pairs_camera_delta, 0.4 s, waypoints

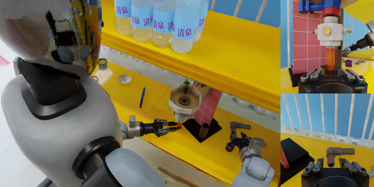R 462 186 1039, 18 -29 94, 98 18 -13, 40. L 187 157 1052, 100 -7 4, 8 72 -69, 21. Camera 924, 0 -70 -71

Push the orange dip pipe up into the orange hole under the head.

R: position x=+0 y=+0 z=+0 rotation rx=+0.0 ry=+0.1 rz=+0.0 grip=+1 | L: position x=-1 y=-13 z=-11 rotation rx=+0.0 ry=-0.2 rz=+0.0 grip=-10
